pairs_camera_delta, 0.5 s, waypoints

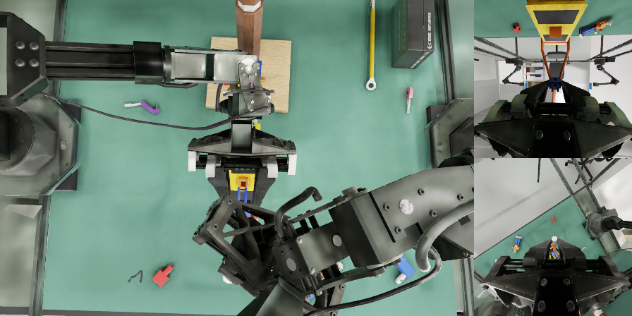R -5 130 433, -45 39 80, -78 -61 -14, 13. L 7 72 576, -2 94 34, 100 3 -4, 26. Camera 795, -3 -17 -98

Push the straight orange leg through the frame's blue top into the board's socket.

R: position x=+8 y=-3 z=-4 rotation rx=-0.1 ry=-3.4 rz=+0.1 grip=-13 | L: position x=+0 y=+0 z=+0 grip=-13
